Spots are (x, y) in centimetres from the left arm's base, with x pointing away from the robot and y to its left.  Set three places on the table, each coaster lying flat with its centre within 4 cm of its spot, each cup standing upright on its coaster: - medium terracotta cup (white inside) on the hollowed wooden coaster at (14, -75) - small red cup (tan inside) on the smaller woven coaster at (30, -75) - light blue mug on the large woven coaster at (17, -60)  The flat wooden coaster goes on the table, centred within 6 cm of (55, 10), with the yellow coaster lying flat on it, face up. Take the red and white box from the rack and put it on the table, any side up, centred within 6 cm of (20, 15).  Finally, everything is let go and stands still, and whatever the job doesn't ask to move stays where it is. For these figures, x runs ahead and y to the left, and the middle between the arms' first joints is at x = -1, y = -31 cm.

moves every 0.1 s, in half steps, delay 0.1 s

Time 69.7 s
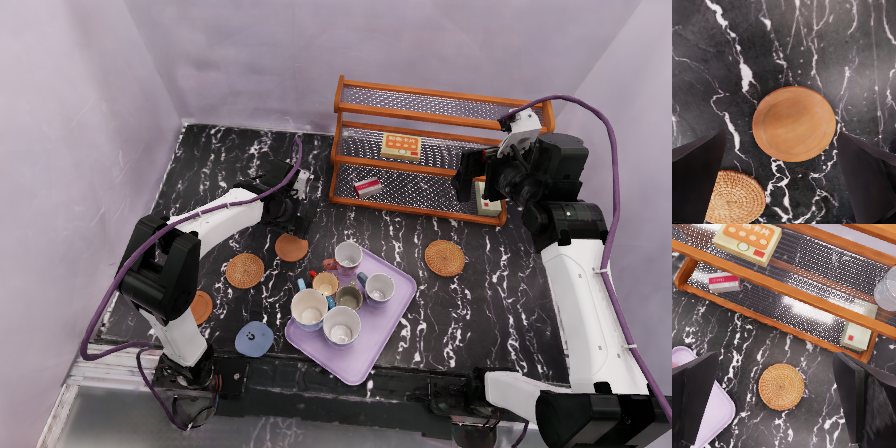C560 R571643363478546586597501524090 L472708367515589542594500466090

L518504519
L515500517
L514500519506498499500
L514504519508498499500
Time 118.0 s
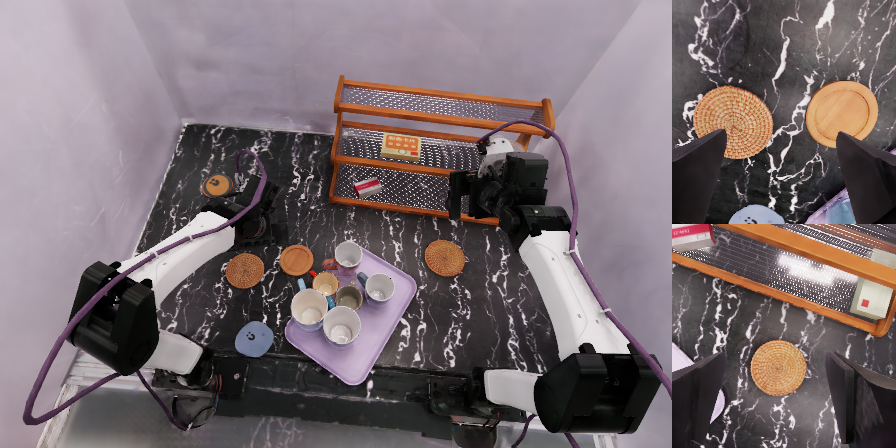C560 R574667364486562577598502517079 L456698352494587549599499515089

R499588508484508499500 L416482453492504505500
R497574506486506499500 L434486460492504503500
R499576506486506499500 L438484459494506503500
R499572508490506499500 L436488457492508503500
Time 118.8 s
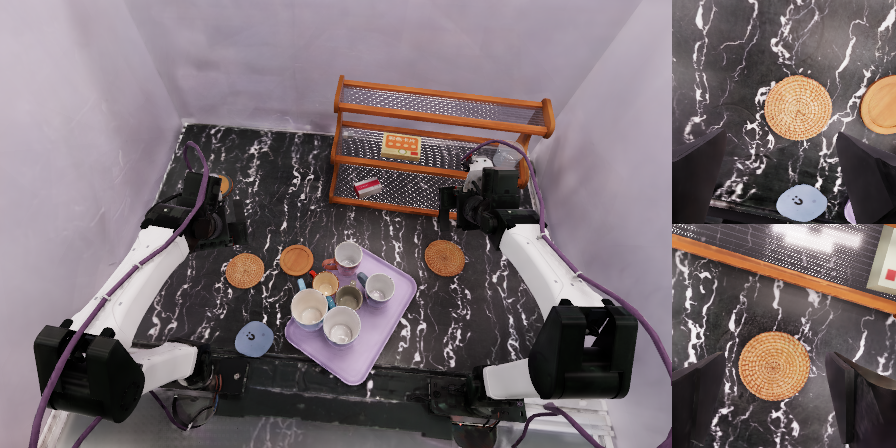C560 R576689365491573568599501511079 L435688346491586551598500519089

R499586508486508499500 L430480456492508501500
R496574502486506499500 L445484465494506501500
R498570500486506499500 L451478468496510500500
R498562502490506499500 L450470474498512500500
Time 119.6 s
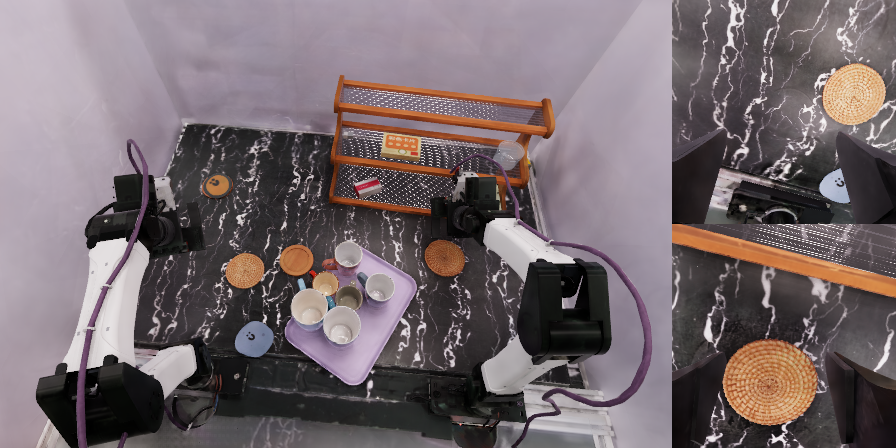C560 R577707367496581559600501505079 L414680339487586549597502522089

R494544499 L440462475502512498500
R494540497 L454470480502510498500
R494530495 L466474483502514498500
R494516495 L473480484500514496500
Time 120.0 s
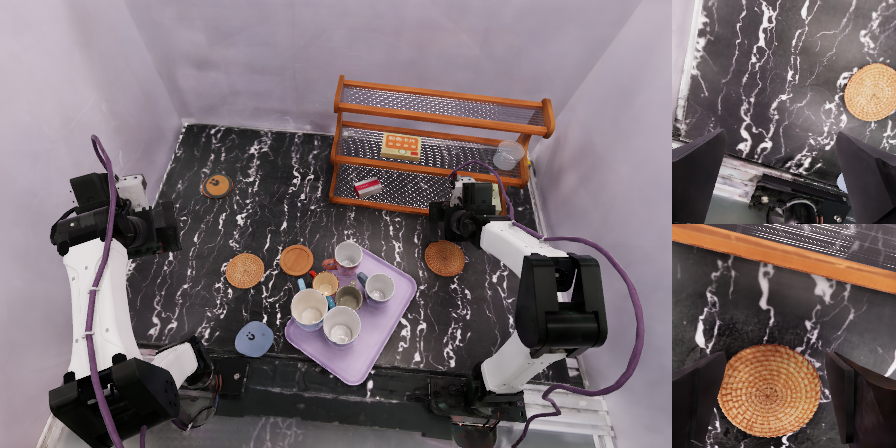C560 R577712367496581559600501505079 L404675335486585550597502524089

R494510497 L469478487500512496500
R493512493 L467480489502510496500
R493512491 L483488493500512496500
R493512491 L490490495502512496500
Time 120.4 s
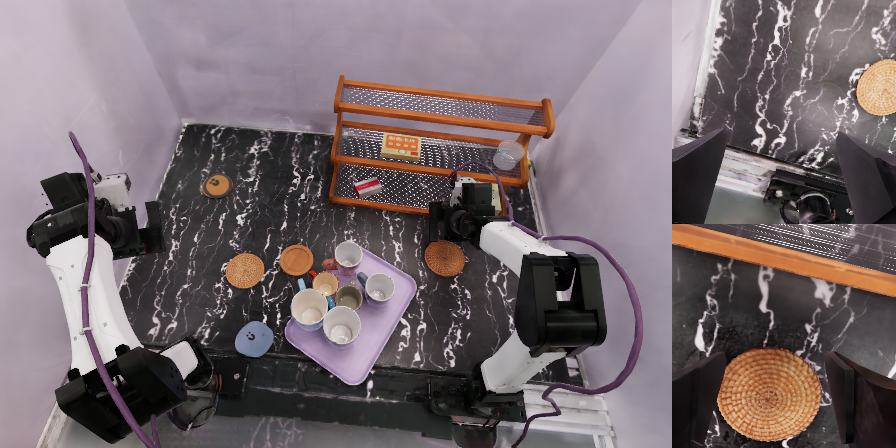C560 R577712368496580560600501505079 L398671333486585550597502523089

R495510492 L492490497502510496500
R498506496 L492490497502508496500
R500504498 L490490497502508496500
L492492499502508496500
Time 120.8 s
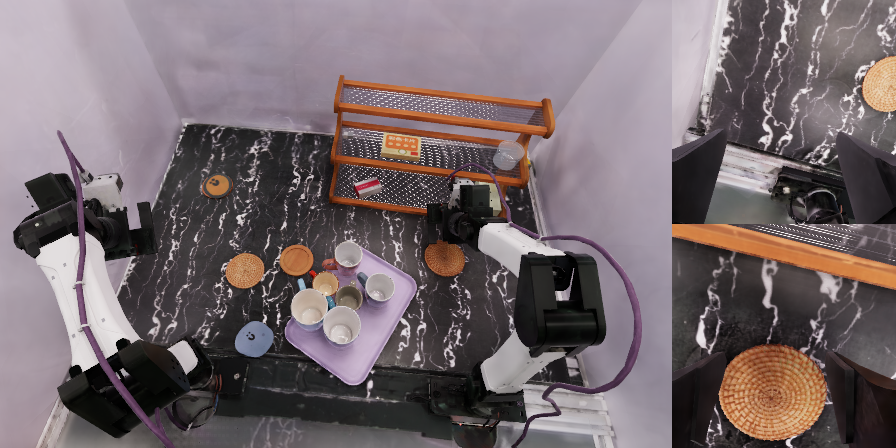C560 R576714367496581559600501505079 L395670332487586550598502522089

L492492499502508496500
L494492501504508496500
L500494502504508496500
L504496502504508496500
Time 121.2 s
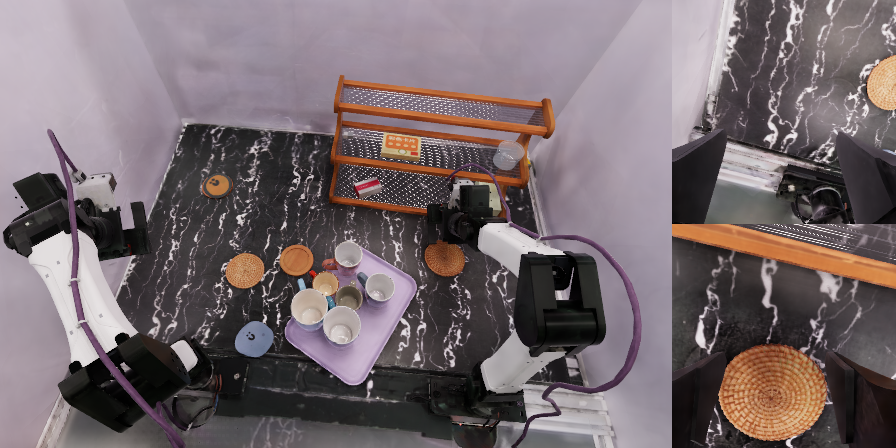C560 R576714367496581558600501504079 L393669331487586550598502522089

L506498503502506496500
L506498503502506496500
L506498503502506496500
L504498504502506496500
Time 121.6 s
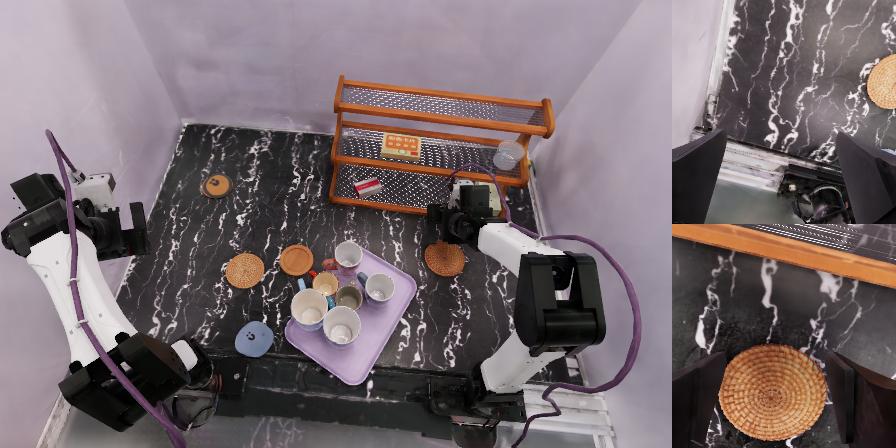C560 R576714367496581558600501504079 L393669331488586550598502521089

L504500504502504496500
L504500502
hold
hold
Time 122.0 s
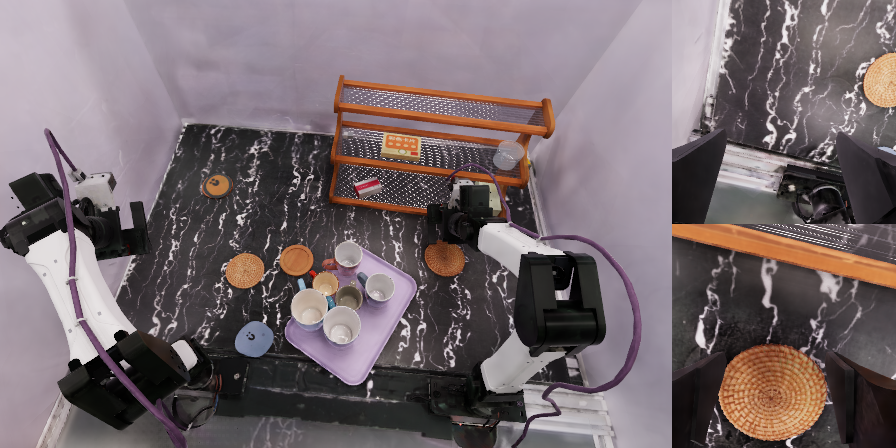C560 R576714367496581558600501504079 L394668332490585551598500519089

hold
hold
hold
R498514498
R494526497
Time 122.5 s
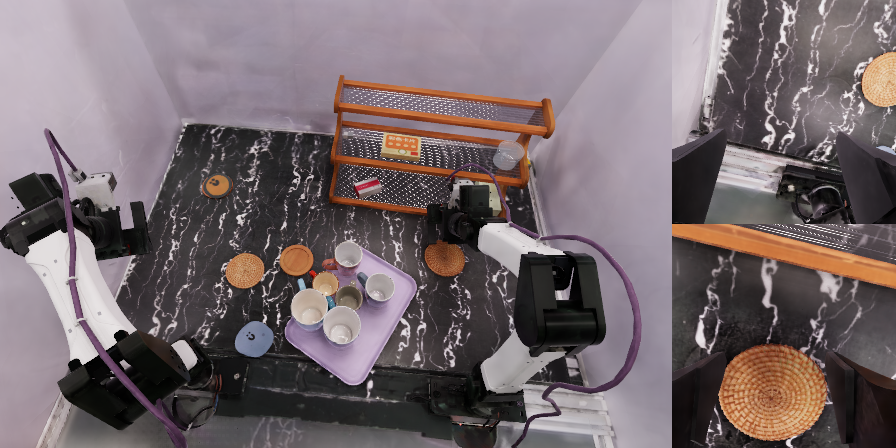C560 R576714367496581558600501504079 L394668332491585551598499519089

R494534497
R496534500
R501524508
R501518512
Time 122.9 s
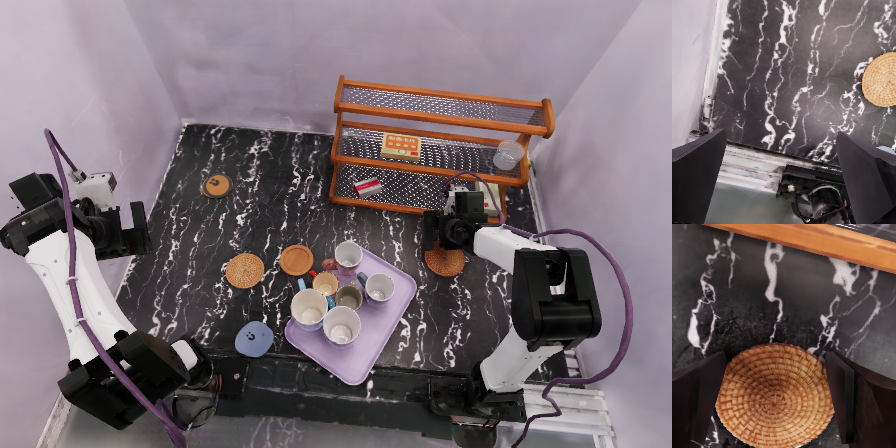C560 R575720365496582557600501505079 L394668332491585551598499519089

R501512508
R502512502
R502512482494502501500
R503512466490502501500
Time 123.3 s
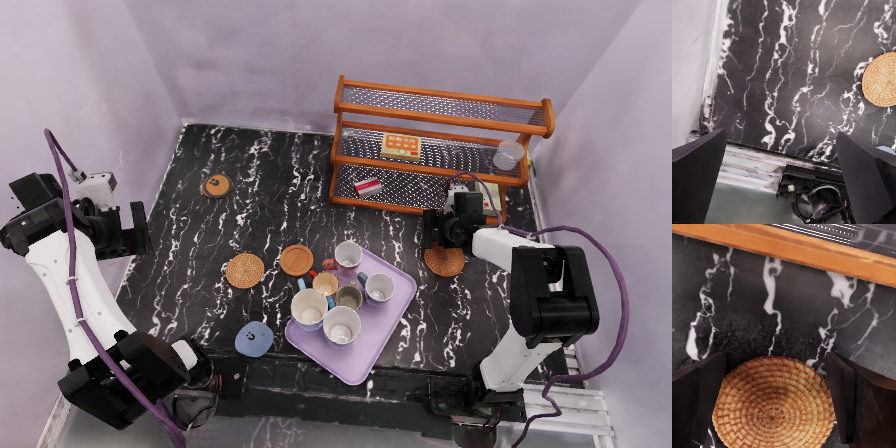C560 R575720367497580560600501505078 L394668332491585551598499519089

R504512449486502501500
R504512433482502502500
R507514417476502500500
R508514407470502501500
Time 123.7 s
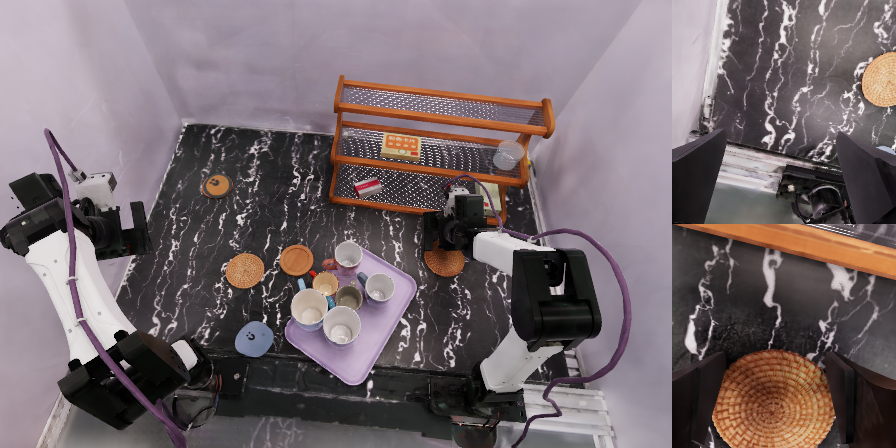C560 R575720364497580560600500505078 L394668332491585551598499519089

R509514397468502501500
R510514389468502501500
R512514379472502500500
R513514374476502502500
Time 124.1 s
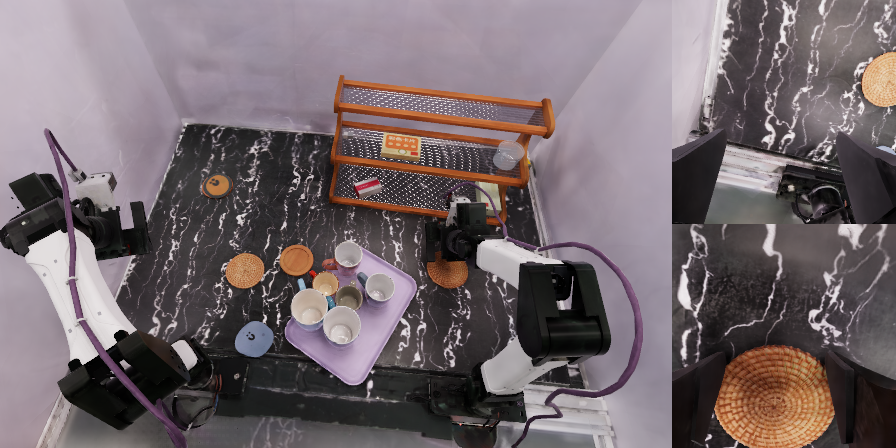C560 R576720355497584554600500505078 L394668332491585551598499519089

R513514374480502502500
R513514376482502502500
R514512380484502501500
R514512382484502501500
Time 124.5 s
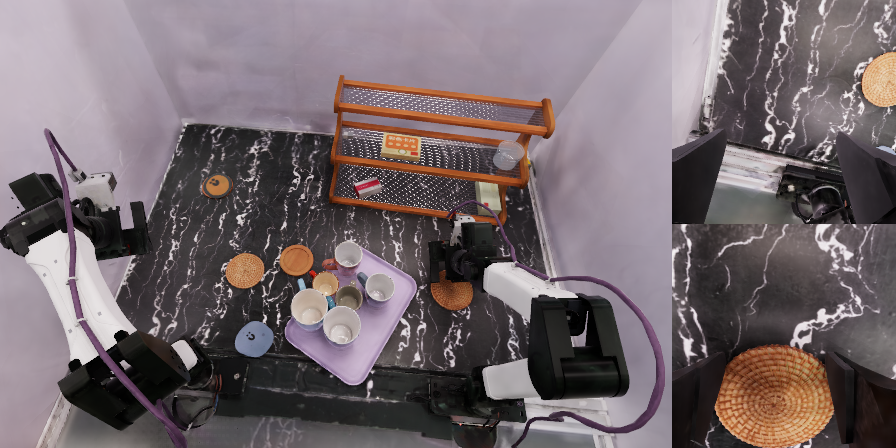C560 R576720339497586552600500505079 L394668332491585551598499519089

R512512411486502501500
R511512419486502501500
R508512427486500501500
R508512435486500501500
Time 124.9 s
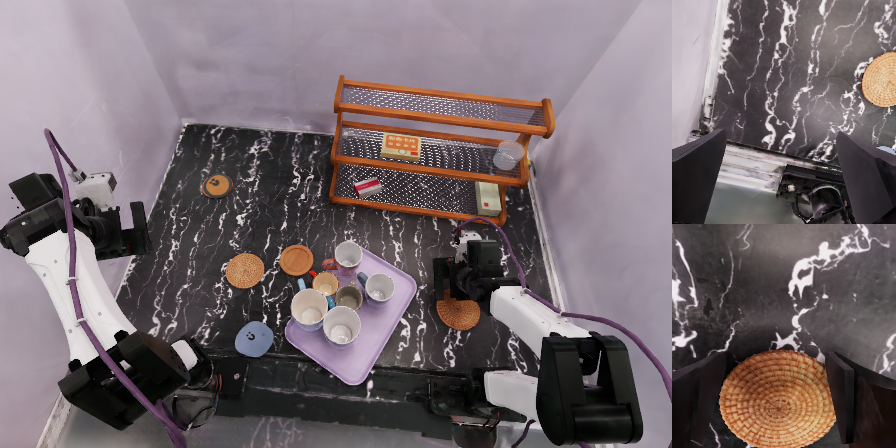C560 R577720331498586551600500504079 L394668332491585551598500519089

R507512447486500501500
R507512461486500501500
R506480471488500501500
R504448476488500501500
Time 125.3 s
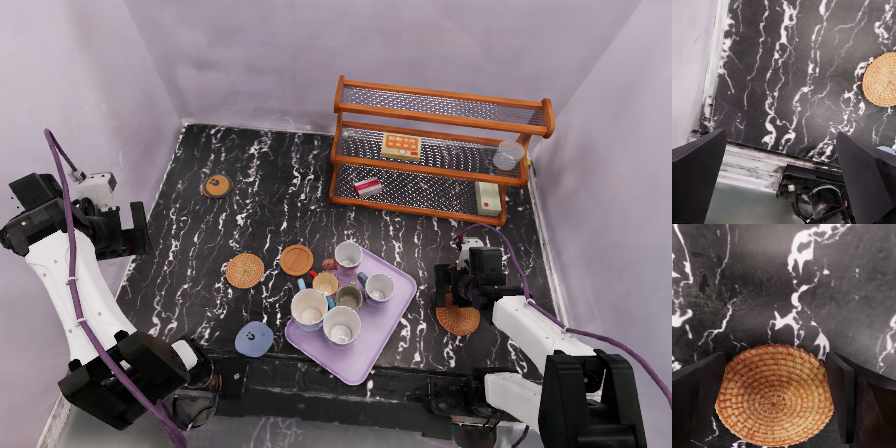C560 R578720327498586551600500504079 L394668332491585551598500519089

R504448478488500501500
R503452494
R505476494
R505490490
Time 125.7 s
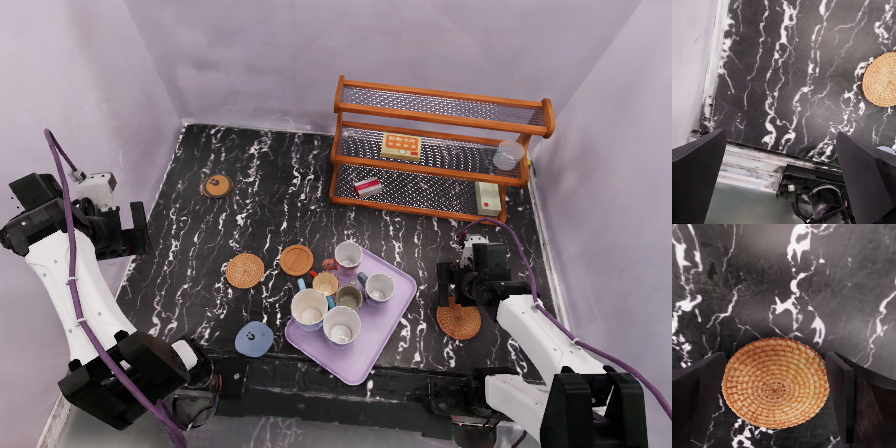C560 R578715325498588548600500504079 L394668332491585551598500519089

R504486496
R504484504
R501484508
R501490508
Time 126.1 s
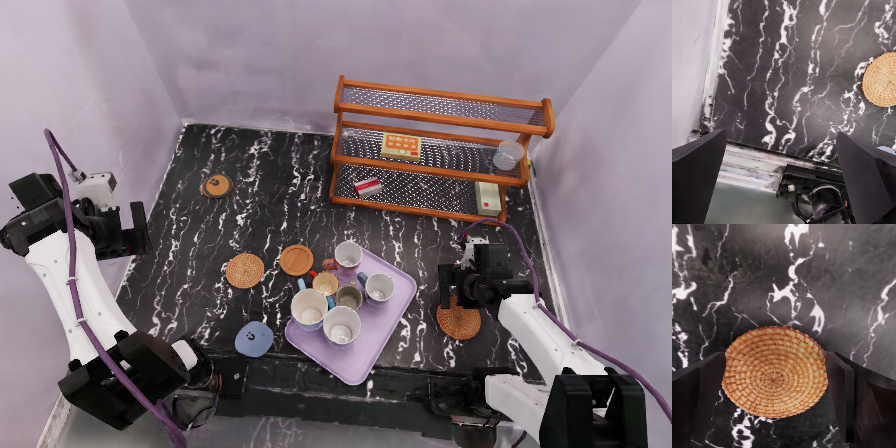C560 R578714323498589545600500503079 L394668332491585551598500519089

R498496504
hold
hold
R498476504
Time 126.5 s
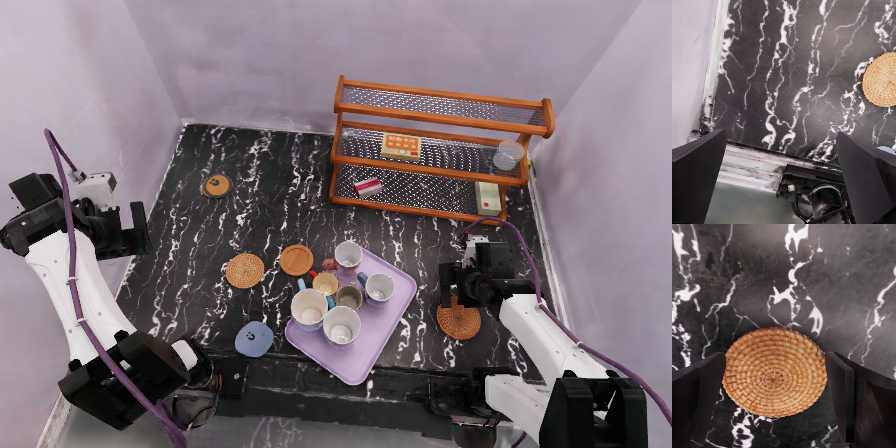C560 R578714324497589545600501504079 L394668332491585551598500519089

R494452505
R477420514502496500500
R460406520500494500500
R437424519496488500512
